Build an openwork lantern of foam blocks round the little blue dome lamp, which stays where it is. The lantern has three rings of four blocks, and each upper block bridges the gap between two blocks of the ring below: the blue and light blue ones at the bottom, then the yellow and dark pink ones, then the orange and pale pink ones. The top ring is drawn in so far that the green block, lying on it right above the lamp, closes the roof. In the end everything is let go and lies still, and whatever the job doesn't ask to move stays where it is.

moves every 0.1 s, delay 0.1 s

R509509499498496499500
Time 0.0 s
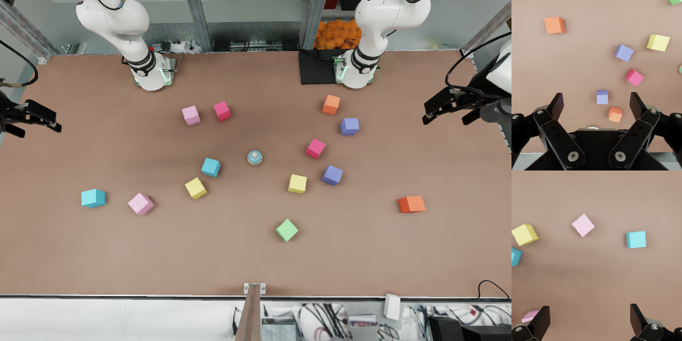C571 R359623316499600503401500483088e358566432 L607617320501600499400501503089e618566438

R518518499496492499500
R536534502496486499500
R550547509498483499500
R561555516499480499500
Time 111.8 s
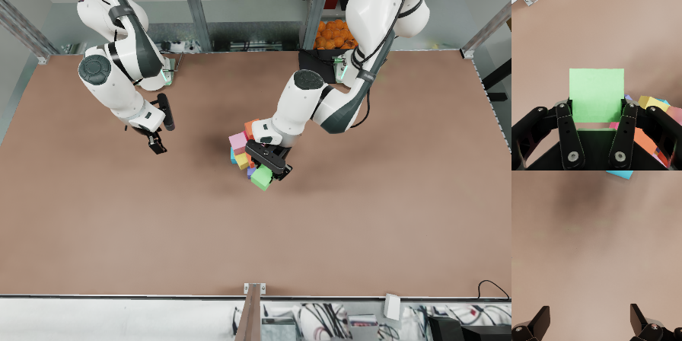C571 R407682340500600501536500407088e367565441 L501678305473590465420499560055e589583415

L495479587502485499490
L497484582502486499490
L504495566501487499490
L508503553501488499490
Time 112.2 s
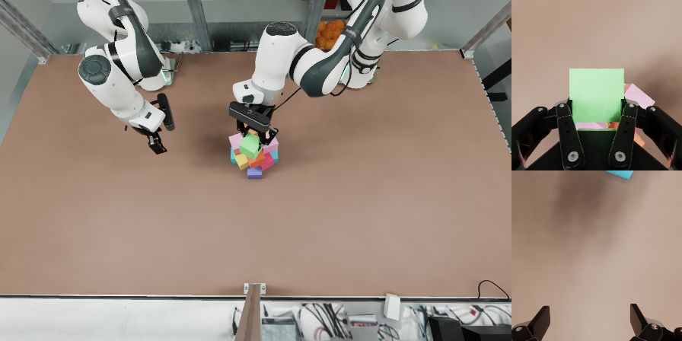C571 R407682340500600501536500407088e367565441 L490670333479590463413500549055e590575429

L511515532501491499490
L511523516501493499490
L517523508500494499490
L518521505500495500490
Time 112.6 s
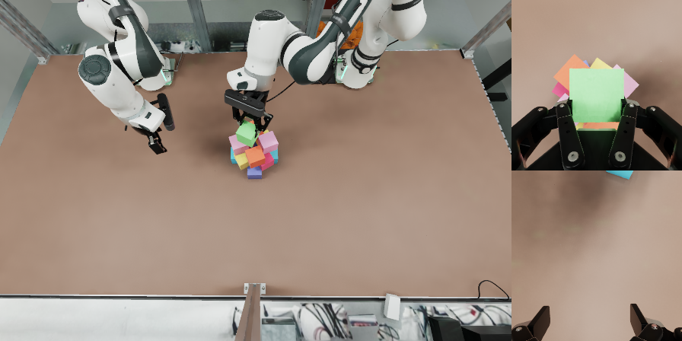C571 R407682340500600501536500407088e367565441 L487674344482591462410500544055e590573433

L516515504500496501490
L514508503500497501490
L512503502499497501490
L511501501499497501490
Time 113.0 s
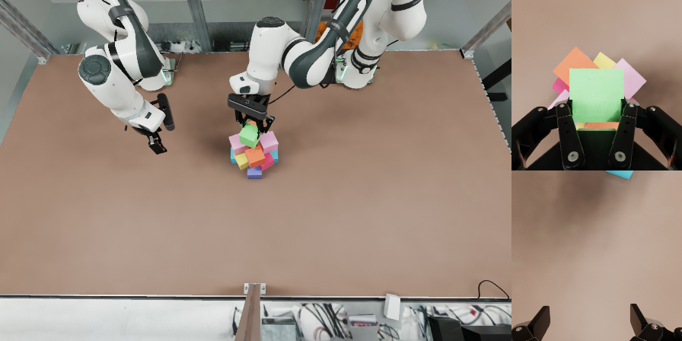C571 R407682340500600501536500407088e367565441 L489678345483591463410501543055e589573433

L510501502499497501490
L511501502499496501490
L510500502500497501490
L508498503
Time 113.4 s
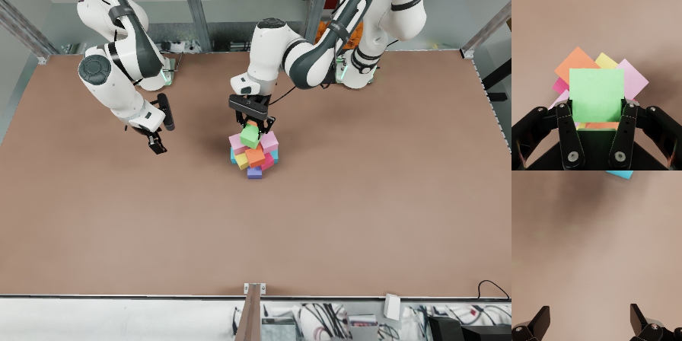C571 R407682340500600501536500407088e367565441 L490679345483591462409501542055e589573433

L506496503
L504495503
L502496503
L501498502
